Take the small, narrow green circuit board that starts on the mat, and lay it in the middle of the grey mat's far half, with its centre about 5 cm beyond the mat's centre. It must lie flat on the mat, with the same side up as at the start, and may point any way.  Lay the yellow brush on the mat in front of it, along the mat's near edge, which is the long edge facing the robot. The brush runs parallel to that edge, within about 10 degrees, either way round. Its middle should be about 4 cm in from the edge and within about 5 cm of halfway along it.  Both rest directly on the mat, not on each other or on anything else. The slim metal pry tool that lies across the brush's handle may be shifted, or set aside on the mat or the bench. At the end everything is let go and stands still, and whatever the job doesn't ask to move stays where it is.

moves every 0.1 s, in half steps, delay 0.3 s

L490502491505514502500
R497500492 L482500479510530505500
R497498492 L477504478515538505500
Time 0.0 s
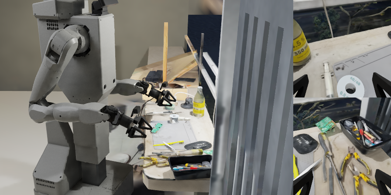C520 R502684626590534472469504405089e353677683 L540687737587536467465501406089e390676790

R498500494 L479500482517538505500
R500500494 L478502480515538505500
R500500494 L477502478515538505500
L480500480514536503495
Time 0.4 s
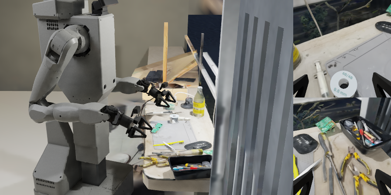C520 R502684626590534472469504405089e353677683 L536689734577543452445506417089e395675801

L479500478514538503495
L477502478515538505500
L480502480517538505500
L481502481517536505500
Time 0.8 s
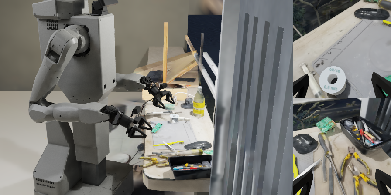C520 R502684626590534472469504405089e353677683 L532690729561551439425511435084e406672817

L482502481514536503500
L483504483514536503495
L483506483517538505495
L483504483517538505500
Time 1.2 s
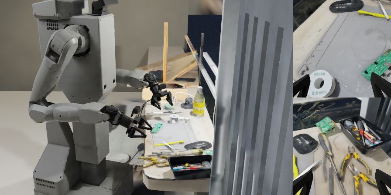C520 R502684626590534472469504405089e353677683 L527690724541559431410513458084e421668829

L488502485514536503500
L490504484514534503500
L488506483514536503500
L487504481514536503500
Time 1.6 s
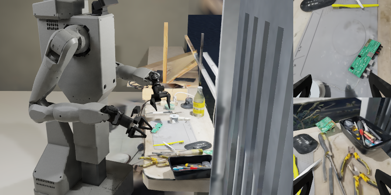C520 R502684626590534472469504405089e353677683 L521692719517569430401511487079e439662837

L492504484514536503500
L495506485514536503495
L494506483514536503495
L498510484513536502500
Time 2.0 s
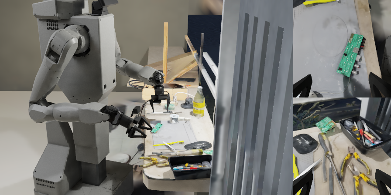C520 R502684626590534472469504405089e353677683 L516695716496576436401506513078e455658838

L498512484513538502500
L503516486507524502495
L506512487502508499495
L500514489
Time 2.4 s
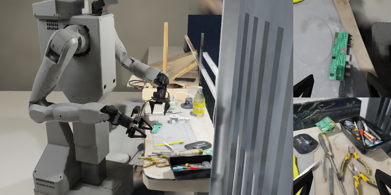C520 R502684626590534472469504405089e353677683 L514698713480581445406501535074e465656835

L490516489
L489516487
L492514490
L492514490
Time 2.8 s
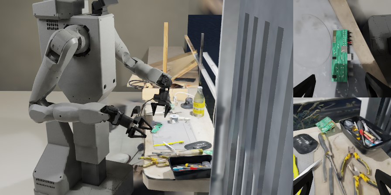C520 R502684626590534472469504405089e353677683 L515700712479582447408501539069e470657833

L492510490
L494506494
L494502496
L495502498
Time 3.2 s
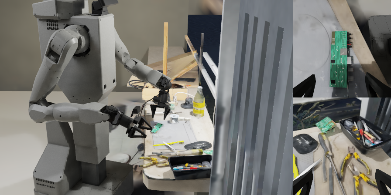C520 R502684626590534472469504405089e353677683 L514703711479582447408501539069e469658831

L495502498
L495502498
L495502498
L497500499
hold
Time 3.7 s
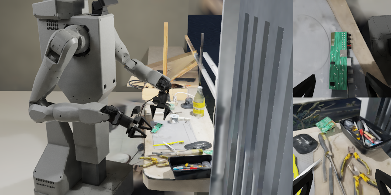C520 R502684626590534472469504405089e353677683 L514703710479582447408501539069e469658831

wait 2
L496524489509502497500
L494548477517502494500
L490550467512502498500
L495536468
L501526480
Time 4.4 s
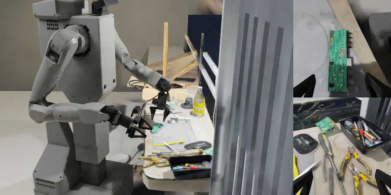C520 R502684626590534472469504405089e353677683 L513709709480586453408501540069e469660829

L500520489
L500508494501500497494
L503502497501498497494
L501498497500500500489
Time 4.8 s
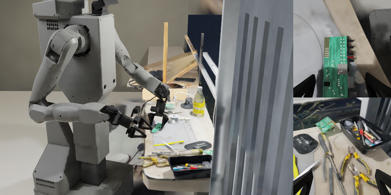C520 R502684626590534472469504405089e353677683 L511715704479587454408499540068e470663824

L500498500500500500489
L499498498500500500489
L500498500500500500489
L500498500500500500489
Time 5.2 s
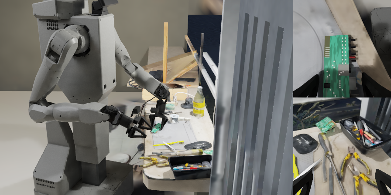C520 R502684626590534472469504405089e353677683 L512716704480587455408500540053e470663823

L500500500500500500489
L500500500500500500489
L500500500500500500494
L500500500500500500494
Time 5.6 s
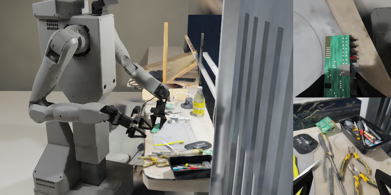C520 R502684626590534472469504405089e353677683 L512716704480587454408500540041e470663823

L502488499500500500494
L504474499500500500505
L516462496
L522454490
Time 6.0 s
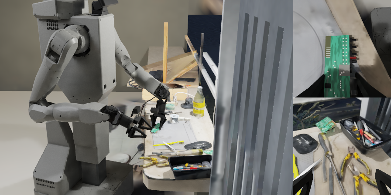C520 R502684626590534472469504405089e353677683 L512715704480587455408500540041e471663823

L521468494
L514484497
hold
L497502503
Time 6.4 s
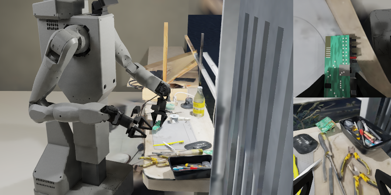C520 R502684626590534472469504405089e353677683 L515709702481587454408501540041e472663822

L496502501
hold
hold
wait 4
R505500507501498502500 L529498492500512500500
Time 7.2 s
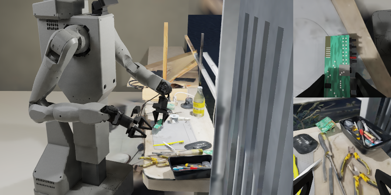C520 R502684626590534472469504405089e353677682 L515708702481587454408501540041e475662821

R509502514499494504500 L555494482500524500500
R508500510 L565488479499518496500
R510498511499494503495 L574480469495518493500
R510502516499494504495e499504475 L568488469497526497500
R511502517499492504500e499502475 L564498471499524498500
R511500513499492504500 L571494468499524496500
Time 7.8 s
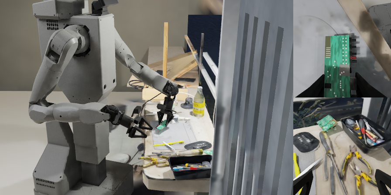C520 R503685627589536474471503404086e354678680 L525708700472587459417499555041e484661814

R514500514499492504500 L576498468499528496500
R514500514499494503500 L571496466499524496500
R515502518499492504492 L567506467499524496500
R516506526500490506492 L568516469499528498500e560472432
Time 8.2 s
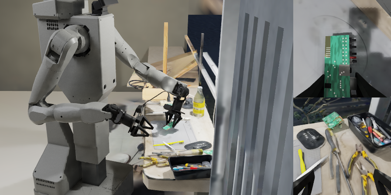C520 R505685630589539478475502403085e354678678 L535709697465587464427499569041e492659805

R512502515499492504500 L544512474499520498500e548472455
R513500512498492505500 L531508480497508499500
R516504520498490507500 L529508485
R519504523498490507493 L514516491
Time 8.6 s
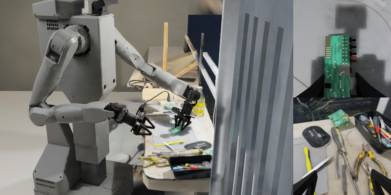C520 R508686635589542483481502402076e356679674 L545713692460587472440498580041e501656794

R520504527500488506493 L505514496e512490498
R519504523500488506492 L500506494499502498521e513486502
R520504520498490507500 L502498495499502498521
R520504520498490507494 L505472507497500499514
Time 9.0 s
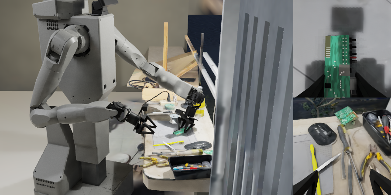C520 R510687639588546489487501401069e359680671 L549716692460587471439499579041e503655792

R521506524498488507500 L502450518
R521506522498488507494 L502444529494490500500
R520506520498490507500 L506452540492478501500e494478572
R520506520498490507494 L498468543491468503500e480484581
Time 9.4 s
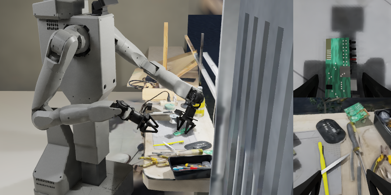C520 R514688645586551496495501400061e363682667 L547710692460586469440500580061e504652797

R520508520498490507500 L494482547491466505500
R519508519498488507494 L487486541489466506500
R519508519500488506500e523504462 L486486539489466506500
R521510518498490507494 L486484539489466504500
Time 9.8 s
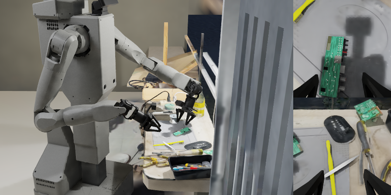C520 R518690649584555501501500400055e367683663 L548703699465583457426504567061e501650808

R521512516498490507500 L487486541487464505500
R521514516498490507494 L483488542488464507500
R520516514498490507500 L481492543489466506500
R519520510498490507494 L481492541489466506500
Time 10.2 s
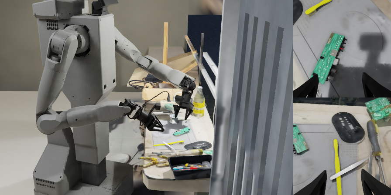C520 R522693654580559508510500400046e372684657 L547697706477576439409507542061e491650823

R520522508500488506500 L482490538489466506500
R518522502499492504495 L481492541489466506500
R520520497 L481496537489470506500
R513510500 L482502526493480505500e451504528
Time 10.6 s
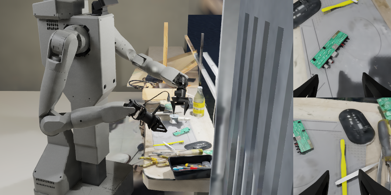C520 R525697657577563513517500401039e377684653 L545694713492569428402506517061e480649834

R512506504 L484502525493480505500e451506524
R511506502 L489496523492476503500
R513504502e509500488 L486492520491478505500
R508504504e504498488 L485502512497490503500
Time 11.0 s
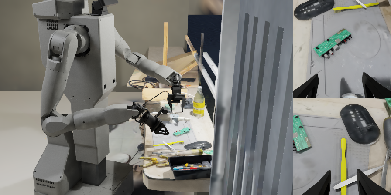C520 R527700657576564514518500402037e379684651 L544692719504564424400504499061e470649841

R505502502500500500495 L490504512499492503500
R505504496499500498495 L498494511496488499500
R505504496 L498490513494486500500
R506502498 L493498515496488501500
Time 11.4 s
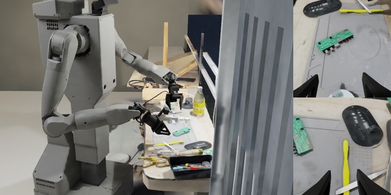C520 R529701658576563514518500402033e380684650 L542691721510562422401502489061e463649844

R506502498 L492498513497488503500
R506502498 L493498509497490503500
L498498505
hold
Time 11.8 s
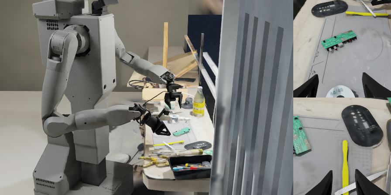C520 R529701658576563514518500402032e380684650 L541690724516560421402500481061e460649846

hold
L504496499
L504496499
L504496499
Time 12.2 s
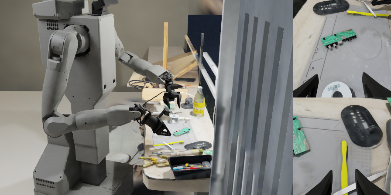C520 R530702657576563514518500402032e382684650 L540691725516560421402499479061e458649847

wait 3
R520516503498500507500
R543534506497500514500
R558540507497500514500
R561536510497500510500
R550534510
R539532507
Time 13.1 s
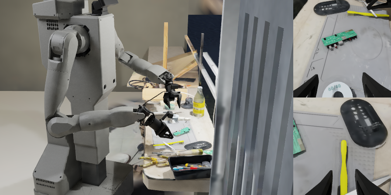C520 R536708658572568514519500402032e388685649 L541690725517559421402500479061e458649847

R529522504
R520516503
R510508505500500500494
R505498502500500500494
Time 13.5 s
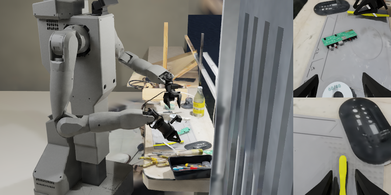C520 R544714659570570513518500402032e397685650 L541690725517559421402500479061e458649847

R501498504500500500489
R501500504500500500489
R501500504500500500489
R499500503500500500491
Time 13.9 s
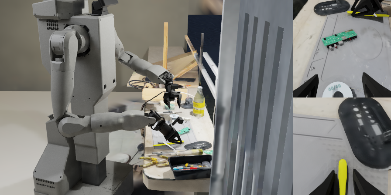C520 R545715659570570513519500402023e399685651 L541690725517559421402500479061e458649847

R501500502500500500493
R501500502500500500494
R501500502500500500495
R500500500500500500495
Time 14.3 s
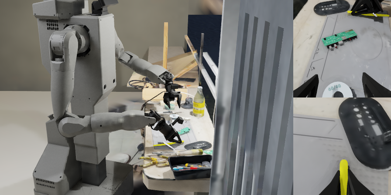C520 R545715659570570513519500402011e399685651 L541690725517559421402500479061e458649847

R498496511500502500504
R494492524
R491490539e491502512
R488492545e491502512
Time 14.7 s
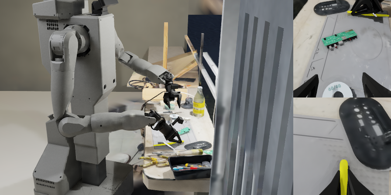C520 R545715659570570512518499402010e399685652 L541690725517559421402500479061e458649847

R487498534
R492500518
R493488522
R491476535
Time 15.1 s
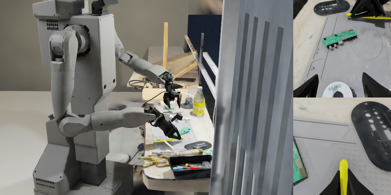C520 R544713668570570513519499402010e398686654 L541690725517559421402500479061e458649847

R494480530
R495492517
R496504501
R495506498
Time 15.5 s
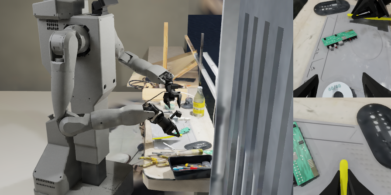C520 R543708672571569513518499402010e398686657 L541690725517559421402500479061e458649847

R496504495
R497504497
R497502499
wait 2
R488496509500484500500
R477488519500468500500
R472486512497462499500
R481478507497464497500
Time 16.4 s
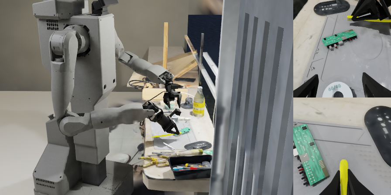C520 R542709675569570516521501402010e397685654 L541690725517559421402500479061e458649847

R483478511497464497500
R481482513497464497500
R479486518499464496500
R478488521499464498500
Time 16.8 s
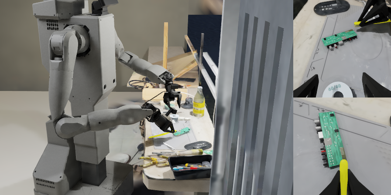C520 R535708679562571534547501412010e396682639 L541690725517559421402500479061e458649847

R479488518497464499500
R483488517497464497500
R485490518499464496500
R483492519499464498500e535466443
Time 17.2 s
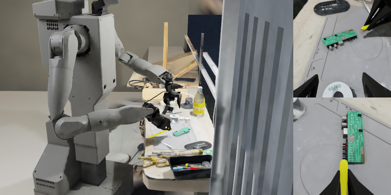C520 R529707686551571549568502427010e399677625 L541690725517559421402500479061e458649847

R483496519497464499500e537468450
R485494516497464497500
R486496520499464496500
R486498520499464496500
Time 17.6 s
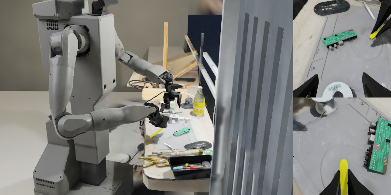C520 R523706693534570563587502451010e406671614 L541690725517559421402500479061e458649847

R484502521499464498500
R483502523499464498500
R487506522499464498500
R487506524499464498500
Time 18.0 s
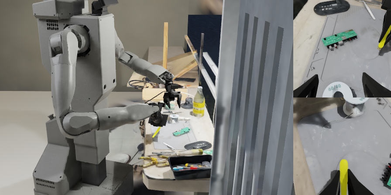C520 R519707698519569569596502472010e412668610 L541690725517559421402500479061e458649847

R491512522499466496500
R491514527501466497500
R495518521501480497500
R502522512499494498500
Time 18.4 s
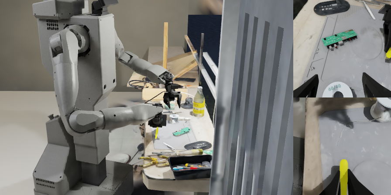C520 R514710702502570571600501497010e418665609 L541690725517559421402500479061e458649847

R502516506
R501512504
R501506504502500499520
R500502506502500499520
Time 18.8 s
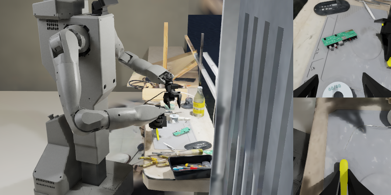C520 R513714704495570571600501506010e422665611 L541690725517559421402500479061e458649847

R500500506502498499514
R499498504
R501496504
R501496504
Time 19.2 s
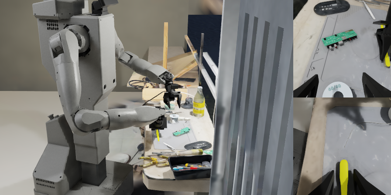C520 R513715704495570571600501506029e422666611 L541690725517559421402500479061e458649847

hold
R501476491
R501452480
R499432456
R510418426
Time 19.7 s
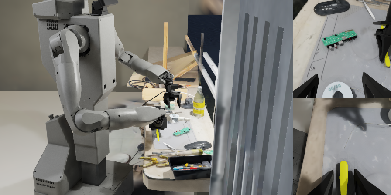C520 R512713705495569572600501507029e422664609 L541690725517559421402500479061e458649847

R511428413
R507444419
R500472453
R496494482
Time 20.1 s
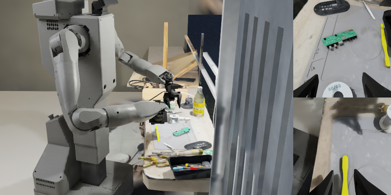C520 R514699695495569572600500507029e421661604 L541690725517559421402500479061e458649847

R496502499
R494502502
hold
Re496508506
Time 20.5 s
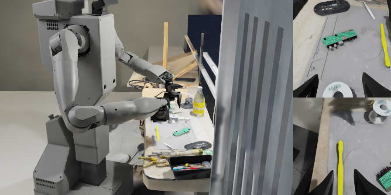C520 R515695688496570571600499506029e420657599 L541690725517559421402500479061e458649847

Re496508506
R495502504
hold
R503498497
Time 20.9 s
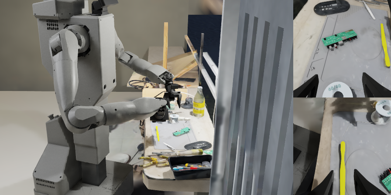C520 R514696689495569572600501507029e420657600 L541690725517559421402500479061e458649847

R503500497
hold
hold
hold
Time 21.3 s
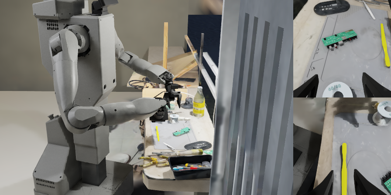C520 R513696689495569572600501507029e420658600 L541690725517559421402500479061e458649847

hold
hold
hold
hold
